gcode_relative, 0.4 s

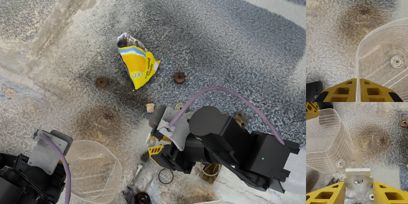R 102 3 167, 5 79 -61, 96 -20 -17, 29. L 26 206 137, 54 -10 -84, -23 -97 -4, 2. Camera -50 -17 842, 34 7 -94, 19 -98 0

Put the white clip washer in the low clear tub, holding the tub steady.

T1 G91 G1 X-33.1 Y41.2 Z9.9 A3.3 B-6.4 C11.3 S0.0
T2 G91 G1 X0.0 Y0.0 Z0.0 A0.0 B0.0 C0.0 S0.0
